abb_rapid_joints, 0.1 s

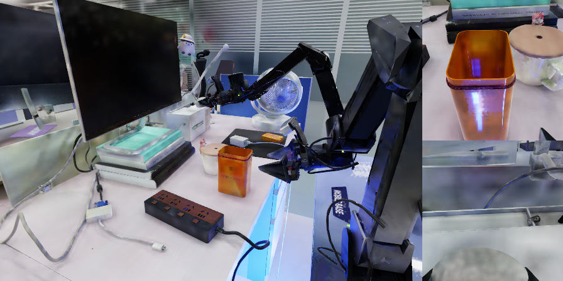R joints -2 113 72 30 -1 1, 581 -326 165, 97 -3 -24, -3 -100 0, 57. L joints -77 87 33 4 -70 -47, 207 66 110, 95 -3 -30, -4 -100 0, 82. Camera 109 639 377, 39 -85 -35, -91 -41 0
T_ROB_R: MoveAbsJ [-1.8,113.4,71.9,29.7,-1.1,0.5], vmax, fine, tool0;
T_ROB_R: g_MoveTo 56.5;
T_ROB_L: MoveAbsJ [-77.3,87.5,33.0,3.8,-70.5,-47.3], vmax, fine, tool0;
T_ROB_L: g_MoveTo 81.8;

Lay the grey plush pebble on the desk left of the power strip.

T_ROB_R: MoveAbsJ [-1.4,103.8,63.8,25.2,-10.2,-2.7], vmax, fine, tool0;
T_ROB_R: g_MoveTo 20.0;
T_ROB_L: MoveAbsJ [-72.5,70.3,26.6,7.5,-55.7,-35.7], vmax, fine, tool0;
T_ROB_L: g_MoveTo 74.8;
